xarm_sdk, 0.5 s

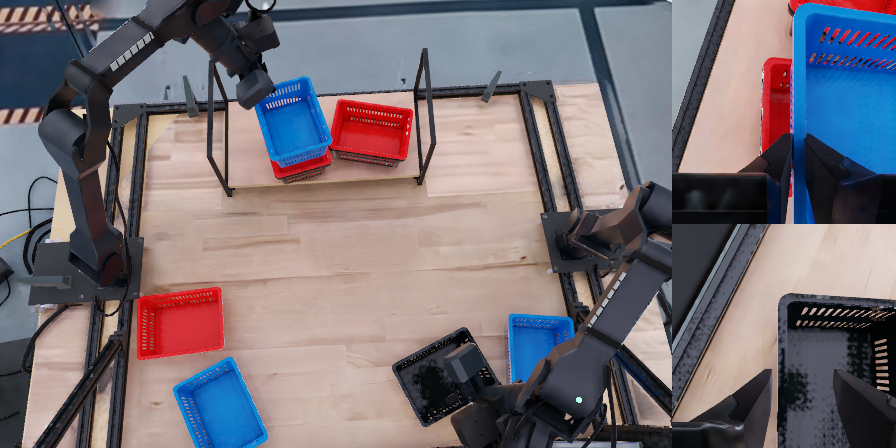R -290 -163 98, -1 48 -88, 90 38 20, 30. L 294 123 189, -7 -50 -86, -95 -24 22, 5. Camera -281 26 966, 35 -1 -94, -6 -100 -1
right.set_servo_cartesian([-290.0, -162.8, 97.9, 167.3, -26.0, 118.6])
right.set_gripper_position(322)
left.set_servo_cartesian([294.5, 122.8, 189.2, 165.8, -27.1, -69.2])
left.set_gripper_position(57)

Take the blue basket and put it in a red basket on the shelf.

right.set_servo_cartesian([-291.0, -162.6, 58.0, 167.4, -26.3, 118.8])
right.set_gripper_position(0)
left.set_servo_cartesian([297.4, 121.5, 135.9, 166.8, -26.7, -69.7])
left.set_gripper_position(0)
